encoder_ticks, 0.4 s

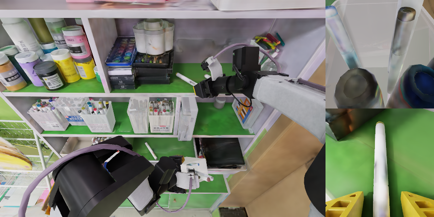R joints 1 113 96 -21 -31 -22, 544 -139 274, 67 54 -51, 63 -77 0, 39. L joints -43 130 43 54 6 53, 332 -81 0, 55 -63 -54, -76 -12 -64, 76. Camera 61 3 605, 73 1 -68, 1 -100 0
2064,3329,3144,1811,1692,1796,39,1564,3527,2534,2664,2113,2646,76

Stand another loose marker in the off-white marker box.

2066,3333,3146,1808,1694,1797,34,1566,3530,2533,2666,2112,2647,34
